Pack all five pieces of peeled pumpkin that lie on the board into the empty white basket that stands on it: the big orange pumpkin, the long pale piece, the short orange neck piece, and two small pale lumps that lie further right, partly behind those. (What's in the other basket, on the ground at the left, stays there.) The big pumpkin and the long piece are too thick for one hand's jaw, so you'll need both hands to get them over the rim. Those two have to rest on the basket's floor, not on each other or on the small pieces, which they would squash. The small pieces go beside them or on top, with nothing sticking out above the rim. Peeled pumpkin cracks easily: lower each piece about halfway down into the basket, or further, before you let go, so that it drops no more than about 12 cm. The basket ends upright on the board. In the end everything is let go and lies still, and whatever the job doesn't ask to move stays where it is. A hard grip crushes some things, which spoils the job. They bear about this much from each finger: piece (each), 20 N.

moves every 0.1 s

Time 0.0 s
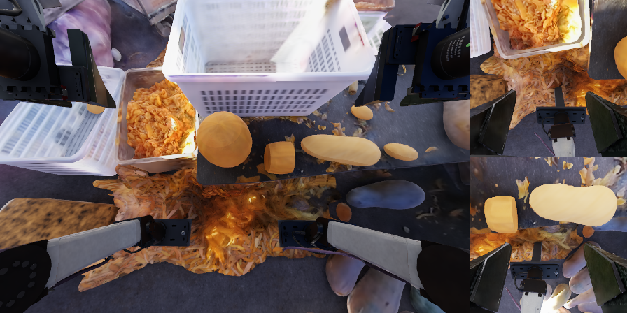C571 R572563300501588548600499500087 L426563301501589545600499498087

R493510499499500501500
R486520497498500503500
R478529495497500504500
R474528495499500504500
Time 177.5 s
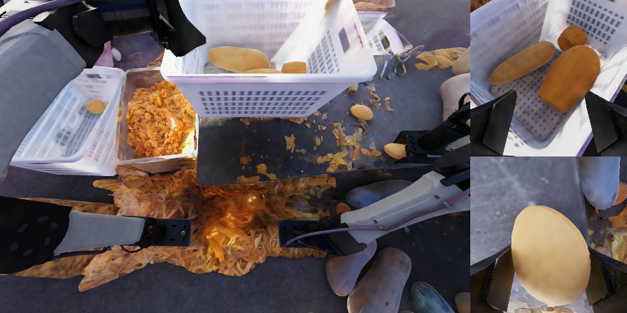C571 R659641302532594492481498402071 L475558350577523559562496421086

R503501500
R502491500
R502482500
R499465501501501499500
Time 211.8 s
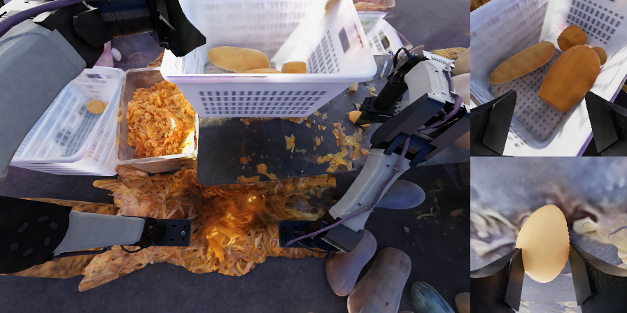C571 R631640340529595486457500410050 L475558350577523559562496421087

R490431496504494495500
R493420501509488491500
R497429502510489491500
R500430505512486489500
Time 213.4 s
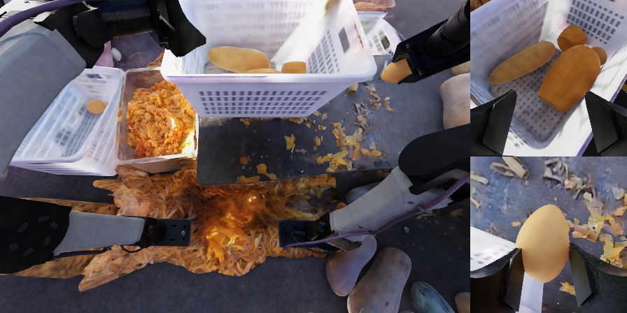C571 R612579341549580536532521408050 L475558350577523559562496421087

R472429523520482487500
R465429525520481486500
R472436523519485488500
R469439524520487489500
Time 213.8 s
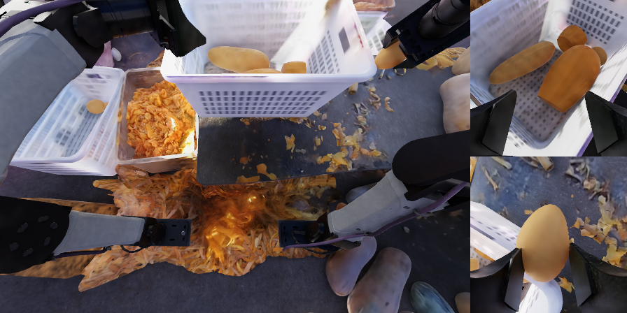C571 R602572345547575547549521416050 L475558350577523559562496421087

R472442523520489489500
R462445526519488489500
R466449523518489492500
R457458527518488496500
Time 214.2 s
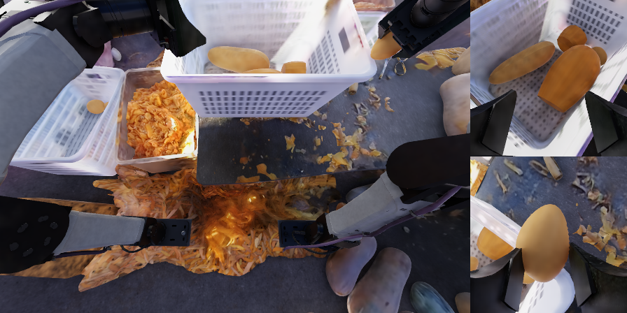C571 R595568348551568553558518421050 L475558350577523559562496421087

R453463530517488497500
R459465531517491495500
R475467525516495496500
R481476526514498496500
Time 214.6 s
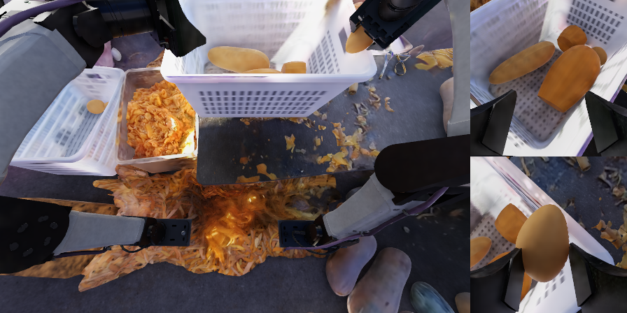C571 R580567353545566560567519429050 L475558350577523559562496421087

R483487530512500496500
R479496535511500496500
R482493532511500498500
R485497530511502499500
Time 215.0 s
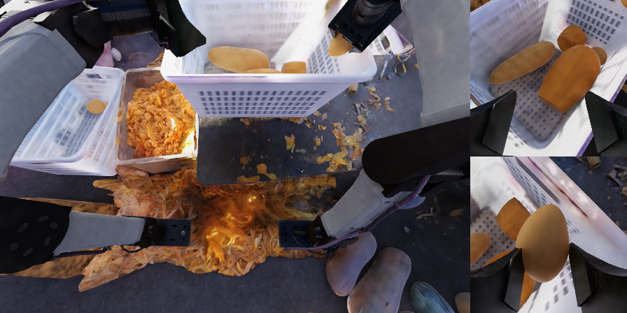C571 R573573358546566559571514430050 L475558350577523559562496421087

R489499529511504500500
R487505532511505500500
R487501529510504501500
R488507526509505502500
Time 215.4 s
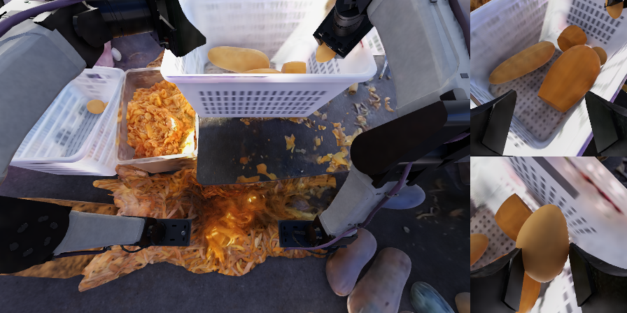C571 R569582362547568556570510429050 L475558350577523559562496421087

R491509523508507502500
R491513522508509502500
R492507520509507502500
R493512518507508503500
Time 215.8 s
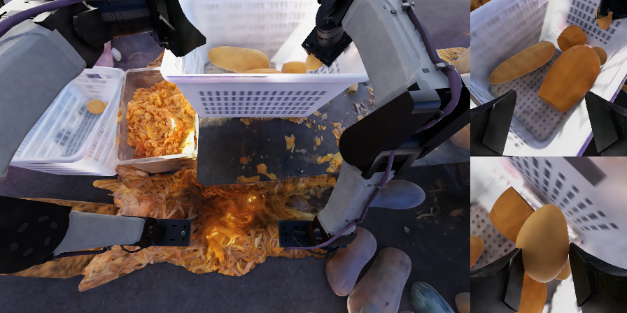C571 R566590364549570552566508426050 L475558350577523559562496421087

R495516516506509503500
R495526515503511503500
R496520513503508503500
R496518510503508503500
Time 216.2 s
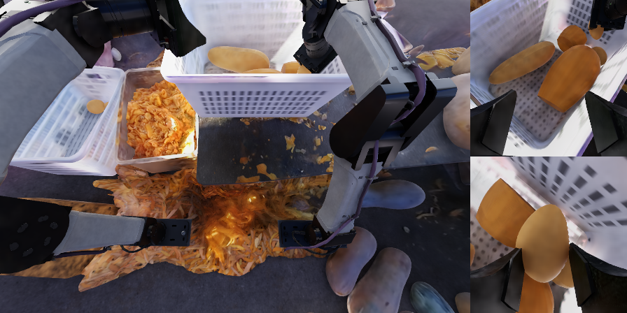C571 R564602365552573545561505421050 L475558350577523559562496421087

R499510508504509503500
R500510507504509503500
R500513506502508502500
R500507507503507502500
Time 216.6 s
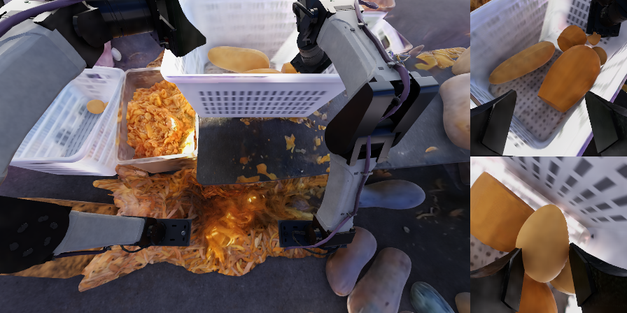C571 R564609364553576539556503417050 L475558350577523559562496421087

R500502507504506501500
R500498508505506501500
R500496508505505501500
R500497508505505501500
